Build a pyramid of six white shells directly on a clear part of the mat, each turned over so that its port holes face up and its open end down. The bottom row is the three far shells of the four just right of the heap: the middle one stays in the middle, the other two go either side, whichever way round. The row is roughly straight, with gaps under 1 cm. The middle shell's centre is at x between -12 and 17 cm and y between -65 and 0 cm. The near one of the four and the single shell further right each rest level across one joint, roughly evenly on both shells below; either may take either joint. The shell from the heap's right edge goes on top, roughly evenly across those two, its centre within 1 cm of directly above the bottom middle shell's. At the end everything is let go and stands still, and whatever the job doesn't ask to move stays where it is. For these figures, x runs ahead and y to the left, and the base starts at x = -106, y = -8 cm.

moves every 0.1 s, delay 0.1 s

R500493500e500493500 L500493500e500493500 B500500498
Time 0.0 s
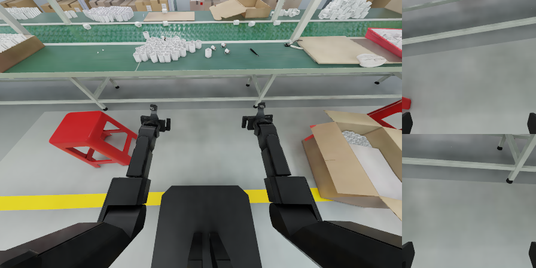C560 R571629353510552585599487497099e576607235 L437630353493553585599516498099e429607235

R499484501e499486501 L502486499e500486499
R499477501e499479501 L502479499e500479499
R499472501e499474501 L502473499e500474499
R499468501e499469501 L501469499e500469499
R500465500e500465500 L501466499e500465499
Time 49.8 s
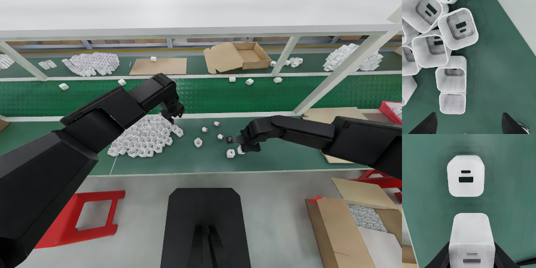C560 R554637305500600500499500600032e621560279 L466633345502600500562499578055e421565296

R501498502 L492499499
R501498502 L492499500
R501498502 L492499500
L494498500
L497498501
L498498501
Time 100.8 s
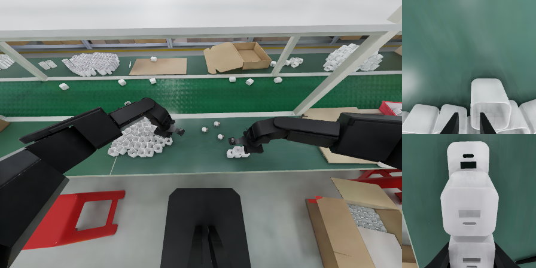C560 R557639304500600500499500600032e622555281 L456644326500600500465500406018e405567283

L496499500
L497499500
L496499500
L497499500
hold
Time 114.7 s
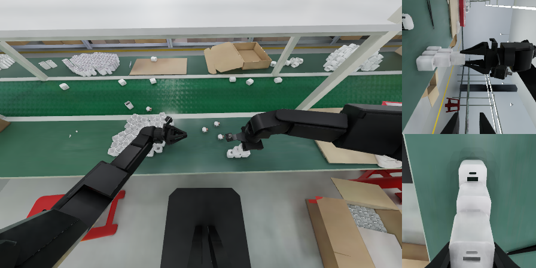C560 R552629303500600499498501600032e622551284 L484620315600500500500400500017e409598245

hold
hold
hold
R500499500500500500528
R501499500500500500528
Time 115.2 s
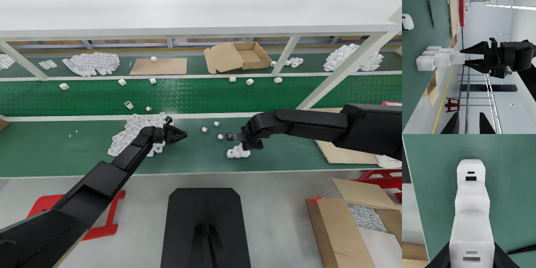C560 R552629304500600499498501600037e622551284 L484620315600500500500400500017e409598245

R501499500500500500518
hold
hold
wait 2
R500489502502499500500
R500478504504498500500
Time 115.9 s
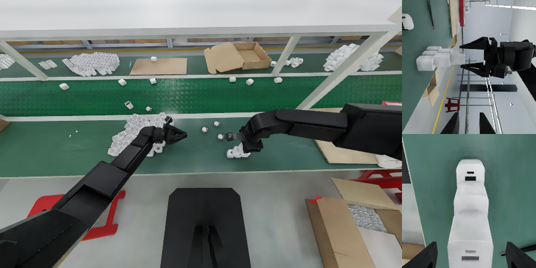C560 R552628304500600500498500600058e622549284 L484620315600500500500400500017e409598245

R500466505504498501500
R500460502503498501500
R505464502502500500500
R508471498500502500500e509473497
R516481495499502500500e512473493
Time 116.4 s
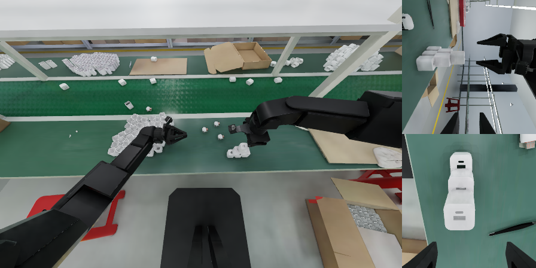C560 R553614307501600502499498600058e625542283 L484620315600500500500400500017e409598245

R523487494499501499500
R526495491
R525499491498500501500
R516500492498499501500
R508500495499499501500e503490497
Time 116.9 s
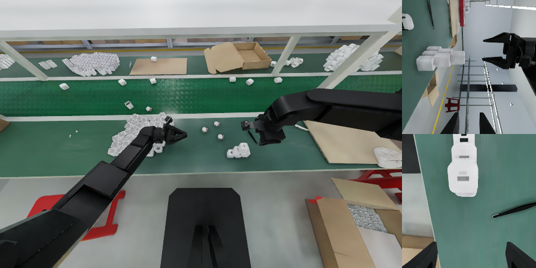C560 R563611305501600501500499600058e630535279 L484620315600500500500400500017e409598245

R501500496e500492501
R503498498
R502499498
R502499497
R502499497
R502499498
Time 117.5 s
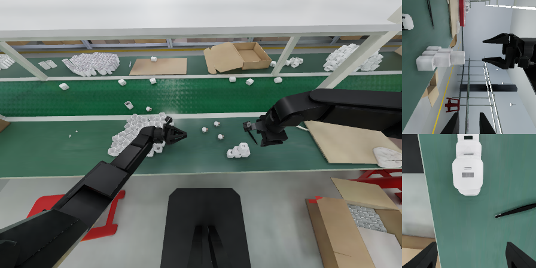C560 R564611305500600500499500600058e631533279 L484620315600500500500400500017e409598245

hold
hold
hold
hold
hold
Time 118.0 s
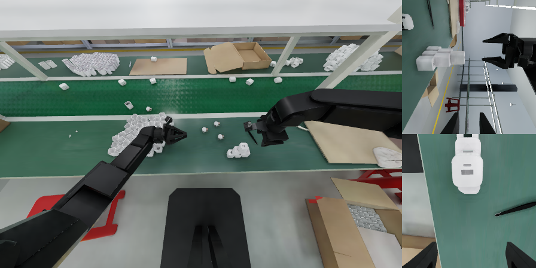C560 R564611305500600500499500600058e631533278 L484620315600500500500400500017e409598245

hold
hold
hold
hold
hold
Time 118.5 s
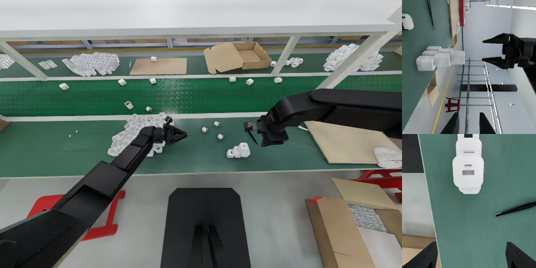C560 R564611304500600500499500600058e631533278 L484620315600500500500400500017e409598245

hold
hold
hold
hold
hold
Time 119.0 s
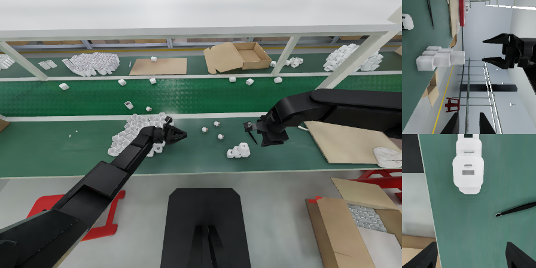C560 R564611304500600500499500600058e631533278 L484620315600500500500400500017e409598245

done
